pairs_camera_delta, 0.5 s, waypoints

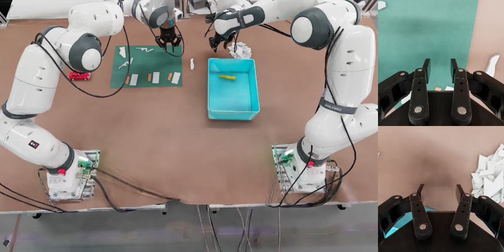R 173 -427 1253, 2 42 91, 91 -38 16, 56. L -106 -421 1253, 1 44 90, 100 -9 3, 33. Camera 1028, -2 -43 -90

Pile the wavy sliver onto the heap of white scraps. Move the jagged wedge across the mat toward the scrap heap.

R: position x=-146 y=+43 z=-7 rotation rx=-0.5 ry=+9.4 rz=+19.9 grip=+1 | L: position x=-197 y=-14 z=+12 rotation rx=-0.2 ry=-0.9 rz=-3.6 grip=-1
